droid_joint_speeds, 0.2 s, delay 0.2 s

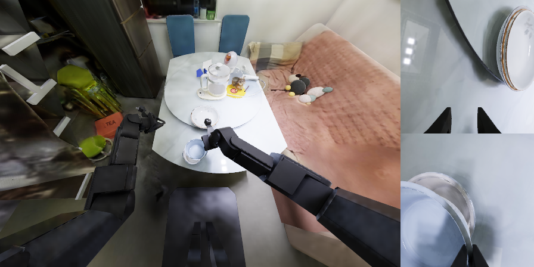R joints -21 17 57 -99 -41 -35 69, 456 -8 101, 17 35 -92, 36 -89 -27, 4. L joints 12 -14 4 80 57 10 -69, 580 234 117, 47 -56 -68, 19 -69 70, 20. Torso joints 0. Base. Camera 218 25 636, 50 0 -87, -1 -100 0

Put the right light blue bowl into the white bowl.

[0.00, -0.05, 0.05, 0.02, 0.00, 0.00, -0.02, 1.00, 0.00, 0.00, 0.00, 0.00, 0.00, 0.00, 0.00, 0.80, 0.000, 0.000, 0.000, 0.00]
